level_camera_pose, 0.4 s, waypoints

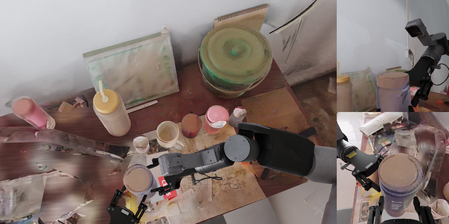R -39 727 102, -79 58 -17, -21 0 98, 56. L -94 738 59, 45 -16 88, 89 -1 -45, 53. Camera 933, 0 93 38, 100 0 0
R490682275421558483479500598056 L477684265545484588589499455053

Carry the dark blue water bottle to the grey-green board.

R496656302413548491489500599050 L483658294556483581583500444049
